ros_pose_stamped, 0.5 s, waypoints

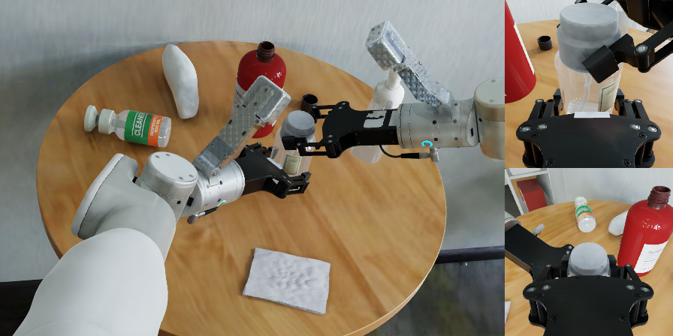R 629 -20 104, 37 82 -44, 91 -42 -1, 43. L 624 -9 38, 57 -70 -43, -78 -63 0, 55. Camera -2 202 717, 67 -18 -73, -11 -98 13
right_pose: {position: {x: 0.6288, y: -0.0198, z: 0.1041}, orientation: {x: -0.715, y: -0.454, z: -0.446, w: 0.289}}
right_gripper: {position: 0.0428}
left_pose: {position: {x: 0.6243, y: -0.0094, z: 0.0376}, orientation: {x: 0.763, y: -0.366, z: 0.482, w: 0.229}}
left_gripper: {position: 0.0552}

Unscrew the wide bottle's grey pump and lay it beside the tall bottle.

right_pose: {position: {x: 0.6295, y: -0.0204, z: 0.2204}, orientation: {x: -0.712, y: -0.458, z: -0.448, w: 0.288}}
right_gripper: {position: 0.0000}
left_pose: {position: {x: 0.6239, y: -0.0095, z: 0.0374}, orientation: {x: 0.763, y: -0.366, z: 0.481, w: 0.229}}
left_gripper: {position: 0.0139}
